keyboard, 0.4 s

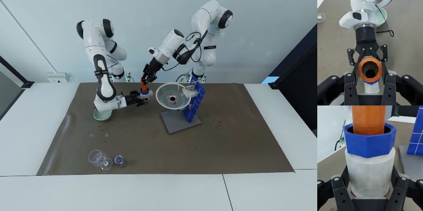R -87 737 621, 86 20 47, 47 0 -88, 66. L -84 584 624, -58 78 -24, -36 2 93, 44. Camera 878, 2 81 59, 100 -2 0

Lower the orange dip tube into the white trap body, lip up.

R> x40 L> a1 f6 x40
